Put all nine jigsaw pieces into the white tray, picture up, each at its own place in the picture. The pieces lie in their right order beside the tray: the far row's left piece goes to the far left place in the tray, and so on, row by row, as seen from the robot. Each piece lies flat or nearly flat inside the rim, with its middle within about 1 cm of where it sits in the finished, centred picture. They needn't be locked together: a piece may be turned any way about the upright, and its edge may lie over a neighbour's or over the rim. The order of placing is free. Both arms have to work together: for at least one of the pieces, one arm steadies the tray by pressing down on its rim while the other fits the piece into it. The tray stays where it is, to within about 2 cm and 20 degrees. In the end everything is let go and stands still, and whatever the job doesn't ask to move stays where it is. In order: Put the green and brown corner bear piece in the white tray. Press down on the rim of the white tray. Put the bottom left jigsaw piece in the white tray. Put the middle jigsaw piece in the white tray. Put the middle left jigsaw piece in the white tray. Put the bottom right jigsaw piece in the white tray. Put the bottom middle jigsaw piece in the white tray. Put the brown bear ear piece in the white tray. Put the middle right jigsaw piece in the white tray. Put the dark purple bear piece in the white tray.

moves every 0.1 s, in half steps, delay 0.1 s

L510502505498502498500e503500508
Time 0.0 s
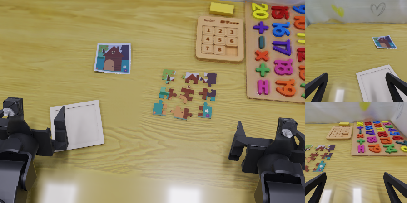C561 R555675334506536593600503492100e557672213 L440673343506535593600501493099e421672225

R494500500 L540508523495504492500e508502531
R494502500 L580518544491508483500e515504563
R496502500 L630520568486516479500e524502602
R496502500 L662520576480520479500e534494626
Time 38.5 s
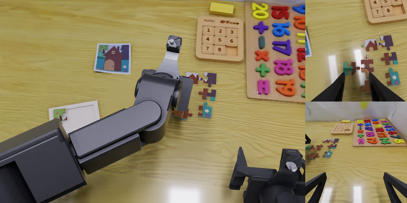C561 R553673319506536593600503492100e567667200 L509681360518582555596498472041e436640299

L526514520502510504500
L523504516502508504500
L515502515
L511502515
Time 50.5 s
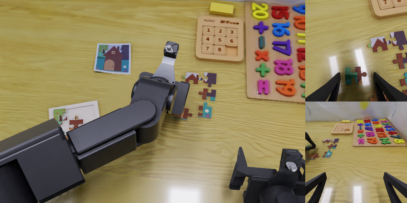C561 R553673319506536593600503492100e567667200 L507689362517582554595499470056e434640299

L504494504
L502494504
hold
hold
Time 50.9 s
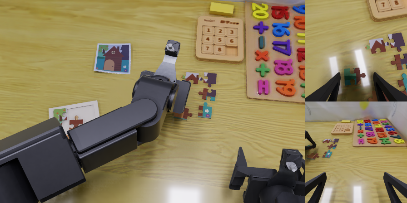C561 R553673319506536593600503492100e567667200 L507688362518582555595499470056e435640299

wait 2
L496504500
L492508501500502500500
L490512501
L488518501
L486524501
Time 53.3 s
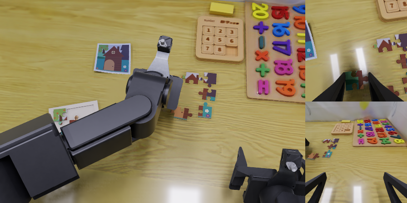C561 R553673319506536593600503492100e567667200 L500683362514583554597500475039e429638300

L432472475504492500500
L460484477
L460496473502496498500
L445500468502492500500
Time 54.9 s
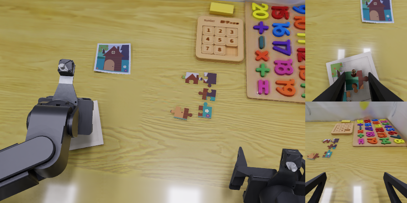C561 R553673319506536593600503492100e567667200 L458680345502582558600501495039e393639283

L464516481500490498500
L463518485500488500500
L469512490502488500500
L479512492502492498500
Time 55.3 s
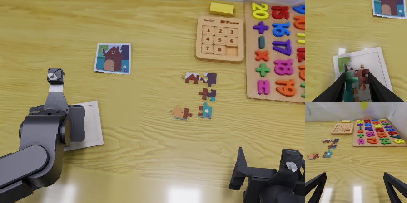C561 R553673319506536593600503492100e567667200 L452684342499582557600501501039e392640280

L481508493500494500500
L484508497
L486510499
L486512497
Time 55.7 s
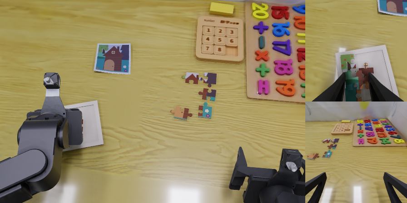C561 R553673319506536593600503492100e567667200 L451685342498581558600500503039e391642278

L484516495
L486514497
L486512499
L490510499
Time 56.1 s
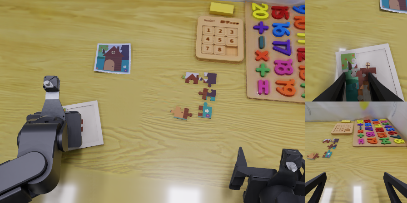C561 R553673319506536593600503492100e567667200 L451688341498581558600501503039e391643277

L490506499
L492502499
L494502498
L494502498
L494502498
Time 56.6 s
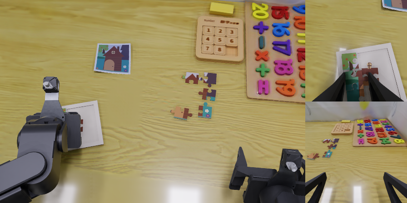C561 R553673319506536593600503492100e567667200 L450688341497581558600501503039e391643276

L496502498
L496500500
hold
hold
L498500500500500500514
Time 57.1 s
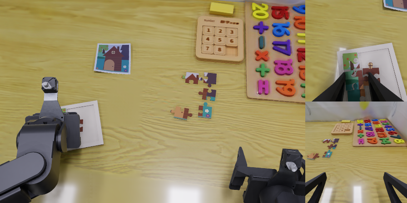C561 R553673319506536593600503492100e567667200 L450688341497581558600501504039e391643276

L498500500500500500511
L498500498500500500506
hold
L502484504
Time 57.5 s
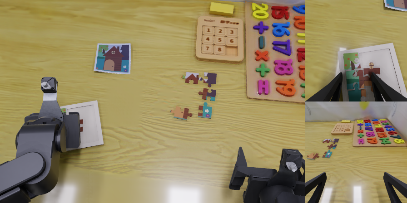C561 R553673319506536593600503492100e567667200 L449689341497582558600501504049e391643276

L505470510
L527462516504506500500
L552456522506512500500
L576460518506516500500
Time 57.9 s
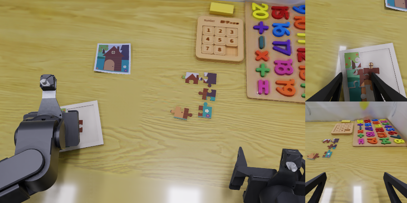C561 R553673319506536593600503492100e567667200 L451686342497583556600501503049e393642279

L593468515506516498500
L589472513506514498500
L583480516504512500500
L580486518504510502500
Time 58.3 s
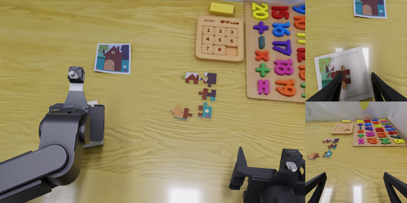C561 R553673319506536593600503492100e567667200 L466682343504583556600499494049e401642285

L579490516504510502500
L581490514504512502500
L579490516504512502500
L578488518504512502500
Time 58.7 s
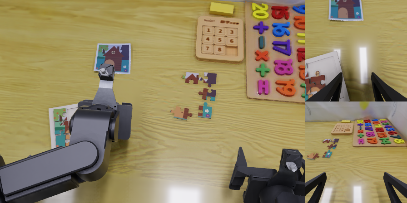C561 R553673319506536593600503492100e567667200 L480682344507583556599499488049e411642291

L580488518504512502500
L579490516504512502500
L577490514504510502500
L579490514504510502500
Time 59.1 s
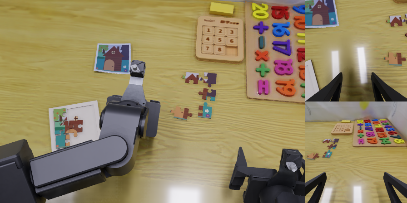C561 R553673319506536593600503492100e567667200 L495682346511583555598499482049e422643295

L581488516504512502500
L577488516504510502500
L577488514504510502500
L579492514502512502500
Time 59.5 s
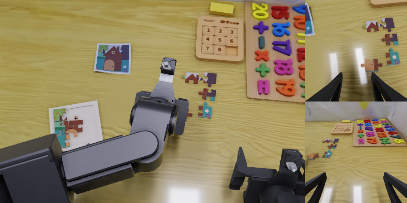C561 R553673319506536593600503492100e567667200 L508682348515582555597499476049e434642297

L577490512502512502500
L565496513504510502500
L553502512504510502500
L541508509502508502500
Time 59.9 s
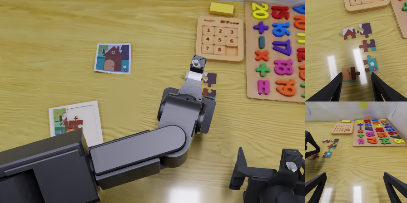C561 R553673319506536593600503492100e567667200 L521683349519582554595499468049e443641298

L531502508
L527502506
L525502506
L524502504
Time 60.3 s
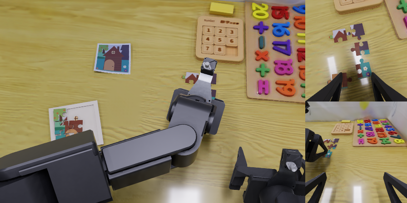C561 R553673319506536593600503492100e567667200 L525686350519582554594500467049e447641298

L522502502
L520500502
L516502501
L514504501
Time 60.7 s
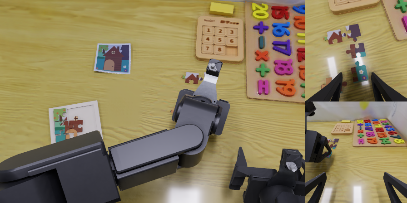C561 R553673319506536593600503492100e567667200 L527687351519581555594500467049e450641298

L512504501
L512502497
L510498497
L510498495
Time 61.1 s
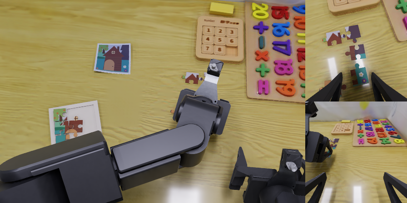C561 R553673319506536593600503492100e567667200 L527688351519581555594501467049e451641298

L510498495
L510498497
L506498498
hold
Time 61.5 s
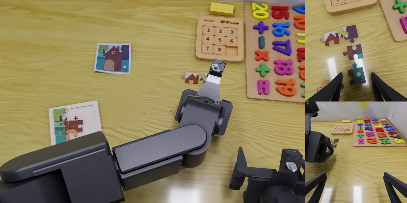C561 R553673319506536593600503492100e567667200 L528687351519581555594500466049e451641297

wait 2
L498504500
L496510500
L496514500
L494516500
L494516502
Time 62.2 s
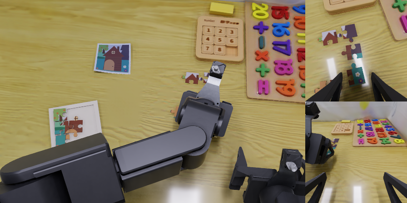C561 R553673319506536593600503492100e567667200 L528689351520581555594500466049e451642297

L496514500
L496516498
L496514496
L493520492
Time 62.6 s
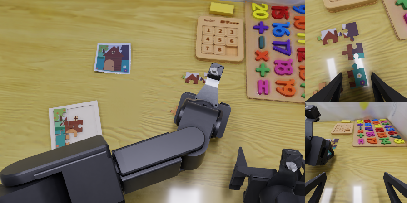C561 R553673319506536593600503492100e567667200 L528690351520580556594500466049e451642296

L489524491
L489524491496498502474e496500500
L491524489496498502474e496498502
L495522488496504504486
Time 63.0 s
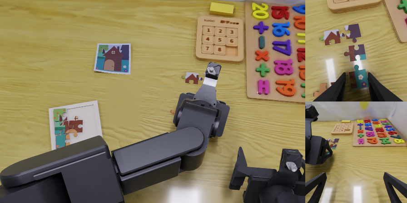C561 R553673319506536593600503492100e567667200 L527690352520580557595498469029e451643296

L499522486496504506495
L497522486494504506495
L497522486496504504495
L504496502496504504505
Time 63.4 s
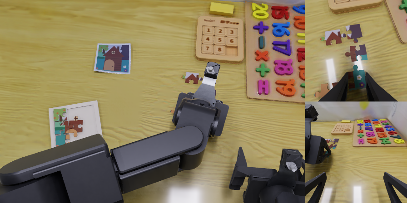C561 R553673319506536593600503492100e567667200 L527690352520580557595499469029e451641297

L511470517496504504500
L485448511498498504500
L456432501504494502500
L437440495508496499500
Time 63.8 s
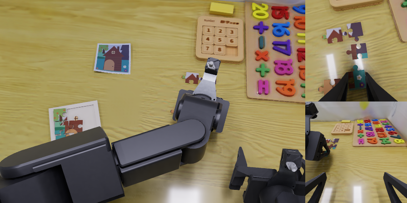C561 R553673319506536593600503492100e567667200 L524685350517584552596498471029e448639299

L427458494508498501500
L429470489506498502500
L455476489506500502500
L453484488506500502500
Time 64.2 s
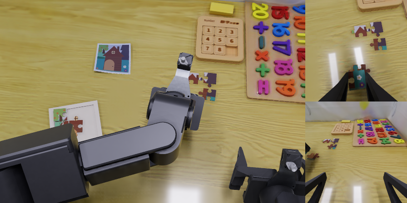C561 R553673319506536593600503492100e567667200 L510681349514583554597499476029e435639300

L442488482506498502500
L422492482504496502500
L443504484
L450502482502498502500
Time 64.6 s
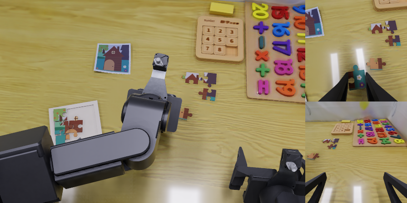C561 R553673319506536593600503492100e567667200 L498679347512582556598500479029e425638299

L446496478
L426498476502498500500
L436502483
L446498482502496502500
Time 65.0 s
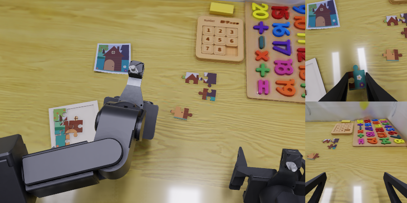C561 R553673319506536593600503492100e567667200 L486680343510582556598500481029e415639295

L444490482504496500500
L426492480502494500500
L437498487500494500500
L453504492502496500500
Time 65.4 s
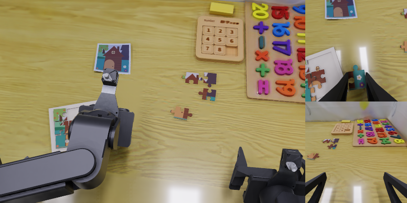C561 R553673319506536593600503492100e567667200 L475680339508582556599501486029e406639291

L463510489504494500500
L459518485500494500500
L463520489500494500500
L472512496502492500500
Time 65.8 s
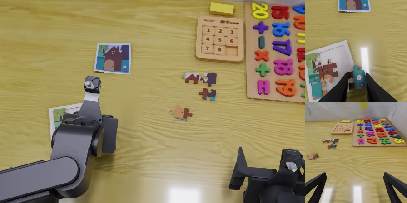C561 R553673319506536593600503492100e567667200 L469683338506581558599500489029e401641286

L479514494500494500500
L484510497
L484510499
L486510501
